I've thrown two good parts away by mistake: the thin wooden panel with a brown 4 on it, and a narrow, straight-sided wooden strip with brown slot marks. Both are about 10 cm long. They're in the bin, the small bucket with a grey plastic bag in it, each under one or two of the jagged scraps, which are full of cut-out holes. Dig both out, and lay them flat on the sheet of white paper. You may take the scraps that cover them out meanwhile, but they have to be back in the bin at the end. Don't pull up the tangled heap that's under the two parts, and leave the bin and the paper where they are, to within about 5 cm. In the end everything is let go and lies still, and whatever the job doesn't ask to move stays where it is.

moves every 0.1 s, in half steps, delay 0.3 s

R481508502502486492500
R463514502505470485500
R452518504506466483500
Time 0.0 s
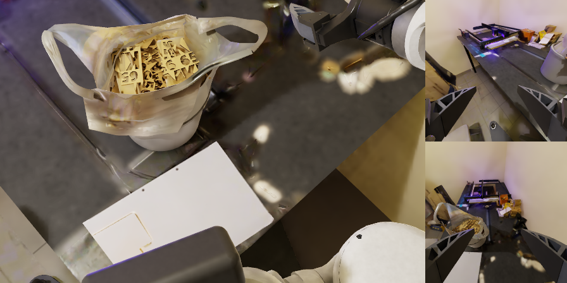C570 R537660361452556567581500558090e616648263 L391725306490558581599502511090e448715198

R454518504506466483500e496482548
R454518504504464482500e493480550
R458516505506466483500
R454516504506466483500
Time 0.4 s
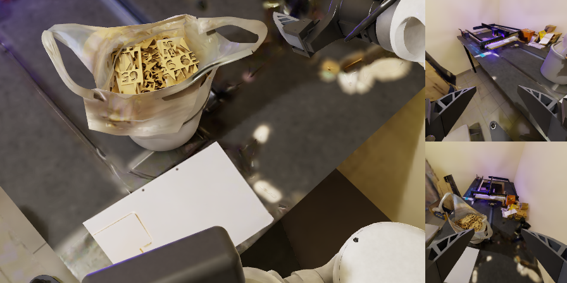C570 R528663361444560557564488576090e616648271 L391725306490558581599502511090e448715198

R452516504506466483500
R452516504505466485500
R452516504505466485500
R452514504505466485500
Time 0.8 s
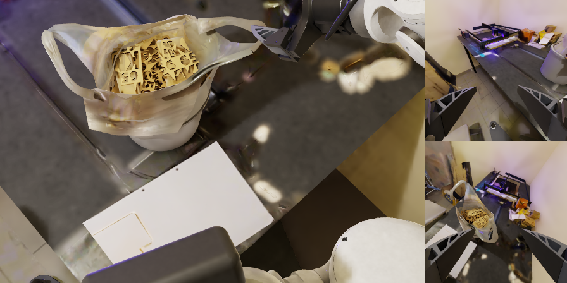C570 R519667362440566545541476588090e614647283 L391725306490558581599502511090e448715198

R452514504505466485500
R452514504506466483500
R452514504506466483500
R454516503505464485500
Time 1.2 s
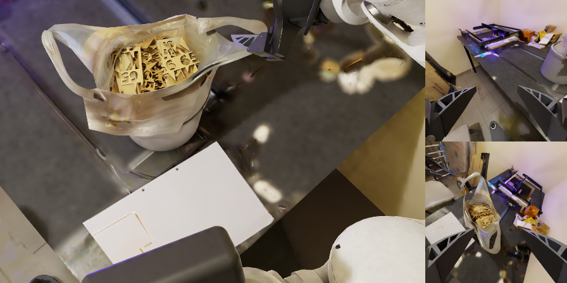C570 R510671362439572533514469594090e608651298 L391725306490558581599502511090e448715198

R456518503505464485500
R458518503506466483500
R460518504506466483500
R460518504506466483500
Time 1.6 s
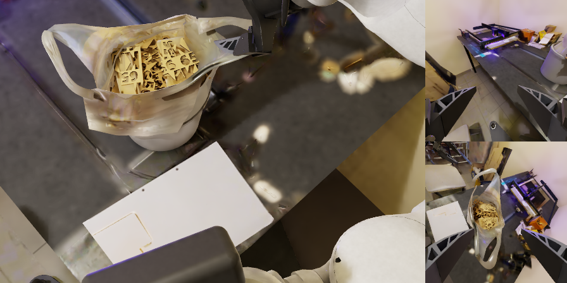C570 R502675363442579521485465592090e599654311 L391725306490558581599502511090e448715198

R462518504506466483500
R463518502506466483500e453474537
R465520503506468483500e456466532
R471520504504468480500
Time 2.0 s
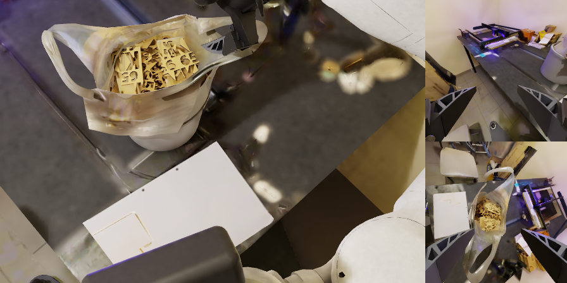C570 R494679364449585511457464583090e589653320 L391725306490558581599502511090e448715198

R472520504504466480500
R472518504506466483500
R473518502506468483500e457460519
R473518502506468483500e456452515
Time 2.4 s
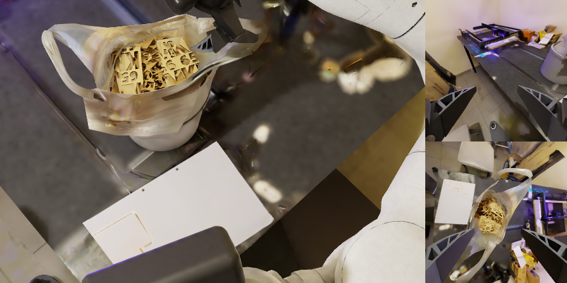C570 R488683364459591502434469568090e580648327 L391725306490558581599502511090e448715198

R478520506508466481500
R477520501506466481500
R477518503506468481500
R479518504506468481500
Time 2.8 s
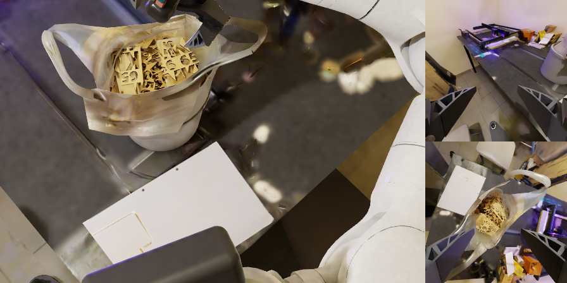C570 R483687365471596498415475547090e570642331 L391725306490558581599502511090e448715198

R481520502506468481500
R487512501504480489500
R489510502502484490500
R491512502503480488500e468466497
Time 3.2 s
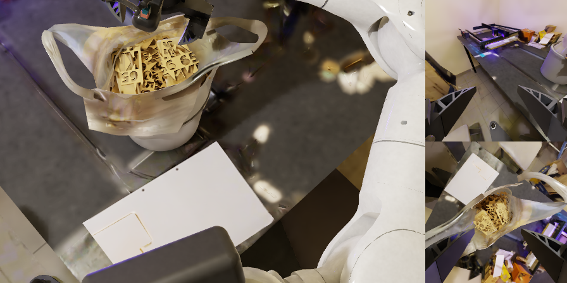C570 R478691365485599497404486524090e560637333 L391725306490558581599502511090e448715198

R490512500504480489500e466464495
R495506503504490493500
R495506503501492494500
R494506501501488494500
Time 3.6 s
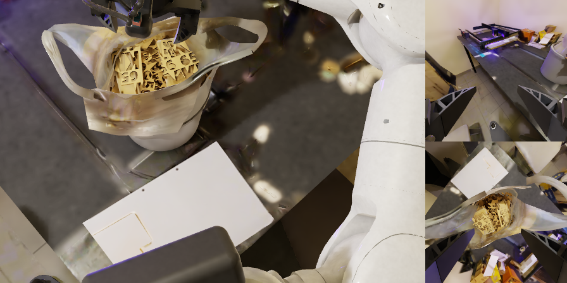C570 R476693365492600498401493510090e553632333 L391725306490558581599502511090e448715198

R494508501504486493500e475466491
R494508501504486493500e472458488
R497506503504488491500
R497506503501492494500
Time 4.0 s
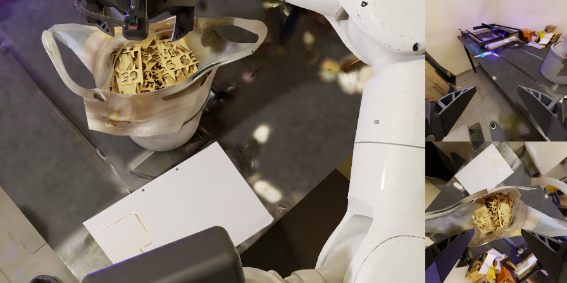C570 R475695365496600498400496502090e549629333 L391725306490558581599502511090e448715198

hold
Re495484493
Re497482493
hold
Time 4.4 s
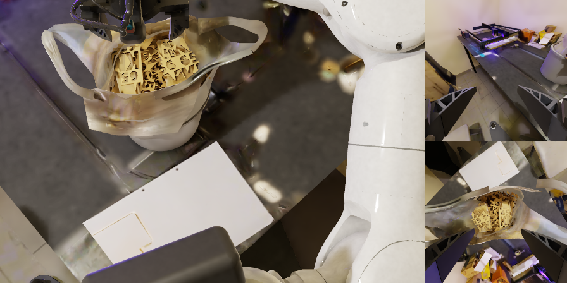C570 R474696366500600500400500496090e546625331 L391725306490558581599502511090e448715198

hold
hold
R502520500500498500500
R502542500500494500500
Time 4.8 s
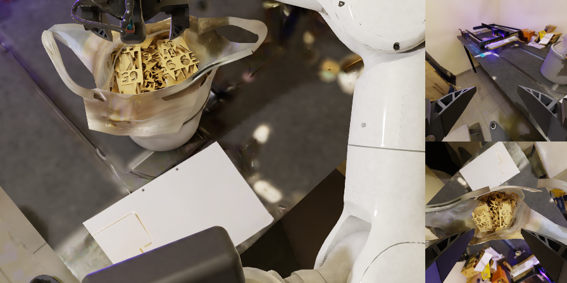C570 R475696366500600500400500496090e545624331 L391725306490558581599502511090e448715198

R504564499500492500491
R506572499500492500491e494500501
R507546497498494500495e489486496
R502542500499494496493
R489552502500494500493
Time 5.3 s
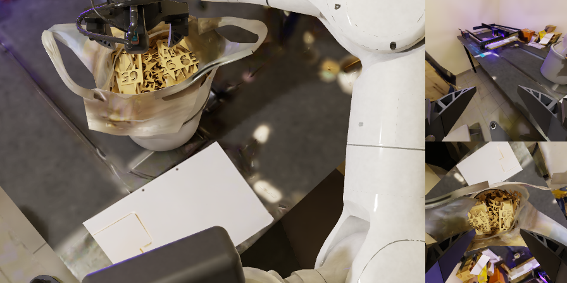C570 R474707366499600500400499491082e545627332 L391725306490558581599502511090e448715198

R490558500500494500500
R494530501
R485516501
R477512503
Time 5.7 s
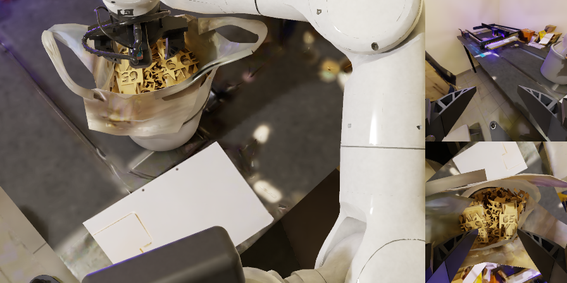C570 R473717367499600500401499487075e542628332 L391725306490558581599502511090e448715198

R475512501
R477508501
R481508502
R485506501
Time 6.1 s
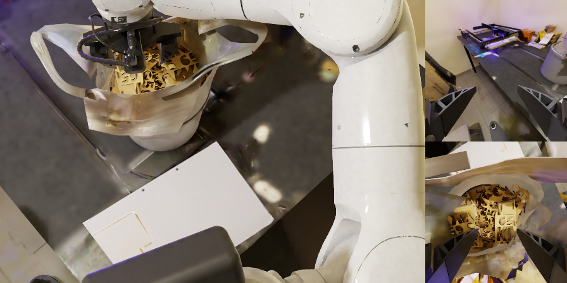C570 R470719367500600500401500486075e538630333 L391725306490558581599502511090e448715198

R488506499
R488504499e482496496
R488504497e480496496
R491504502
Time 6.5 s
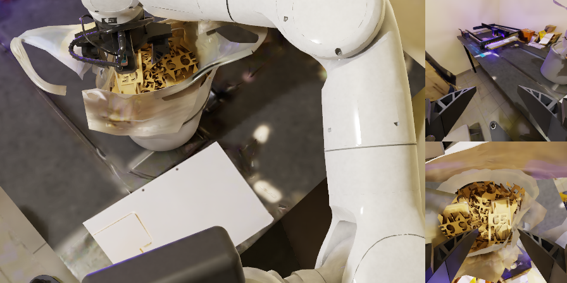C570 R467721368500600501401500486075e534632333 L391725306490558581599502511090e448715198

R494504501
R496504499
hold
hold
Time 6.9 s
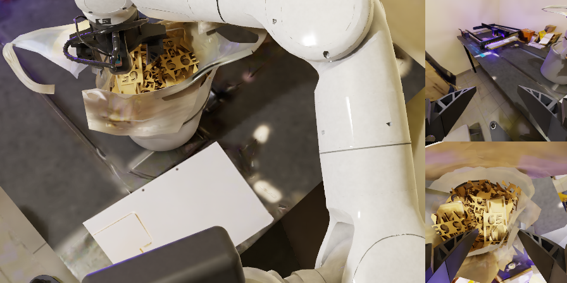C570 R465722368500600501401500486075e532632332 L391725306490558581599502511090e448715198

hold
hold
hold
hold
hold
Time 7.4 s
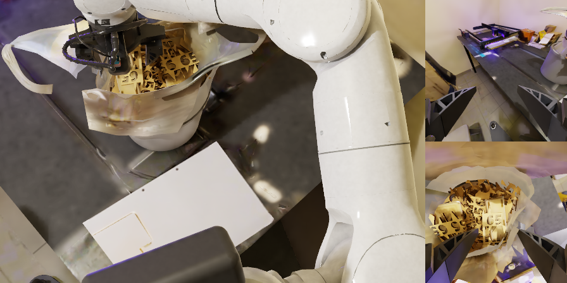C570 R465722368500600500401500486075e532632332 L391725306490558581599502511090e448715198

R500502500
R500506500
R500510500
R502512500
R502512500
R502510500
R502510500
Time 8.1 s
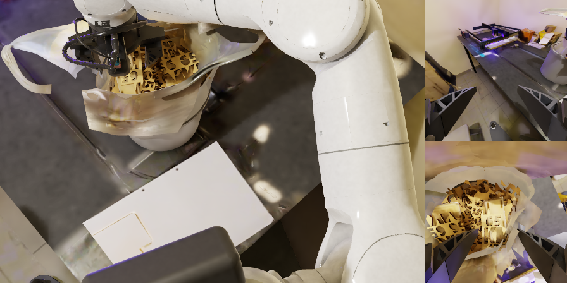C570 R464723368499600500401499486075e532632332 L391725306490558581599502511090e448715198

R500510500
R500506500
hold
R502502502500500498472
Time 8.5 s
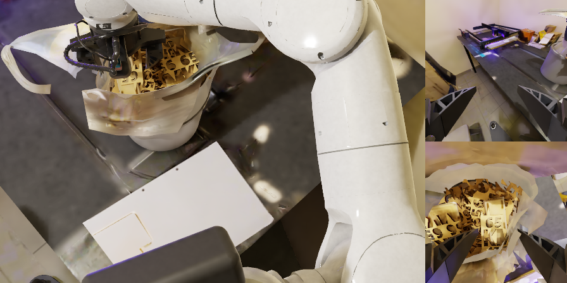C570 R465725367499600500401499486075e531633333 L391725306490558581599502511090e448715198

R502502502500500498472
R500502500500500500484
R500502498500500500488
R500502498500500500488
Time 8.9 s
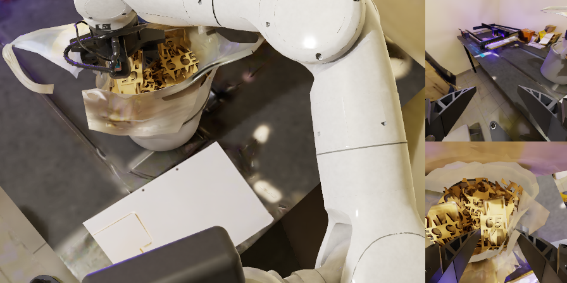C570 R465725368500600500401500486058e531633333 L391725306490558581599502511090e448715198

R500502498498500500488
hold
hold
hold
hold
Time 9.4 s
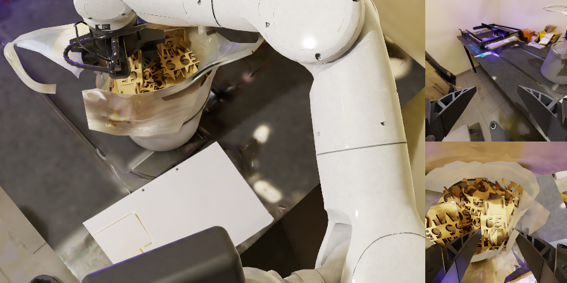C570 R464725368500600500401500486058e531633333 L391725306490558581599502511090e448715198

R502486500
R504472499
R525470505502494500490
R549480509502486500490
R567490512500484500490
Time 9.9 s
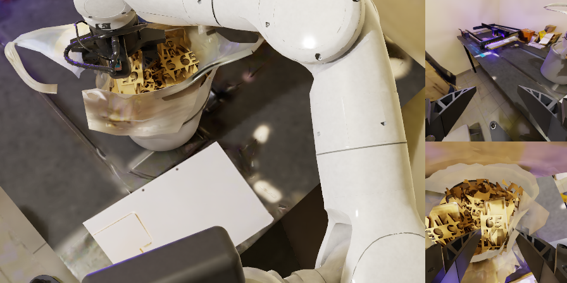C570 R465723368500600500401500486058e533632333 L391725306490558581599502511090e448715198

R563496509500486500490
R554498507500490500490
R530498504500494500490
R523496505500494500490
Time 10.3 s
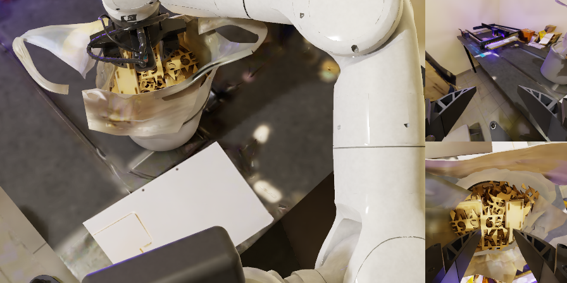C570 R476721369500600500403500476058e541629333 L391725306490558581599502511090e448715198

R526496503500492500490
R527496506
R522498505500496500490
R518498504
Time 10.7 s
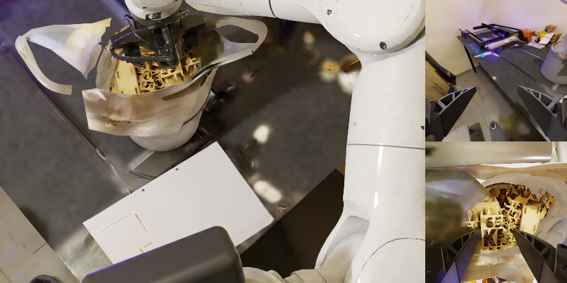C570 R482721370500600500405500470058e547629333 L391725306490558581599502511090e448715198

R511498504
R509500504500498500490
R509502504
R512504503500496500490
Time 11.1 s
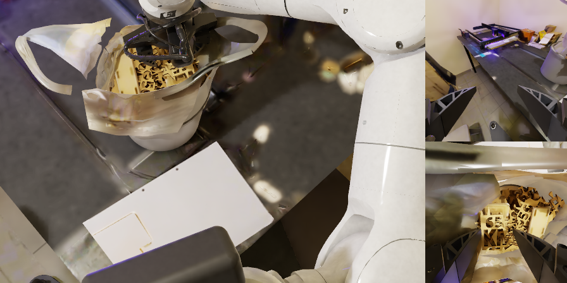C570 R486721370500600500405500469058e551629332 L391725306490558581599502511090e448715198

R510504502
R510504502
R506502501500500500514
R504500501500500500512
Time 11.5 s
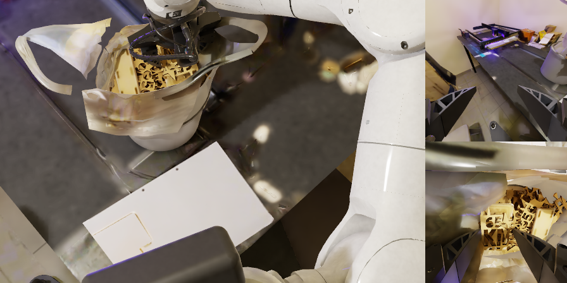C570 R487721371500600500406500466058e552629332 L391725306490558581599502511090e448715198

R502500502500500500508
hold
hold
hold
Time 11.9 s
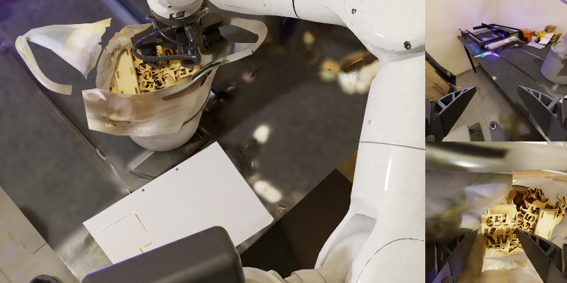C570 R488722371500600500406500466069e552629332 L391725306490558581599502511090e448715198

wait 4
R492488498
R486478497
R463484492500502500493
R448494487500504500493
R438500483500504500489
R442500485500504500492
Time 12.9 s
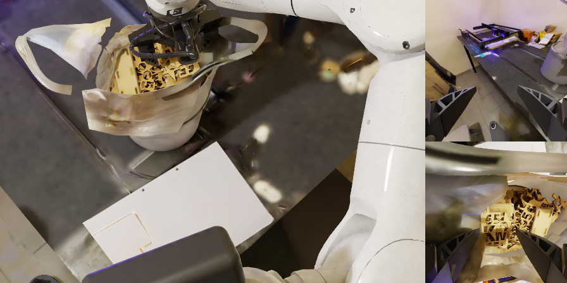C570 R485719371500600500405500468067e550628332 L391725306490558581599502511090e448715198

R448500487
R467502493
R475506493500502500493
R477510493500504500493
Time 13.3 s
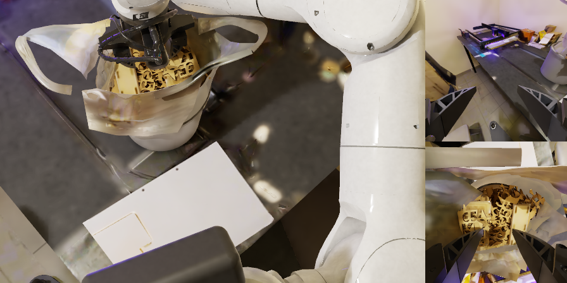C570 R474719368500600500405500470056e541629333 L391725306490558581599502511090e448715198

R475510491
R481508494
R483506494
R487506495
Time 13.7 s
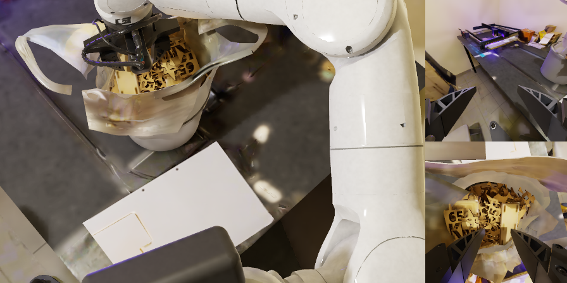C570 R469721367500600500404500471050e537630332 L391725306490558581599502511090e448715198

R487506495500502500500
R487504495
R487504493
R489504496
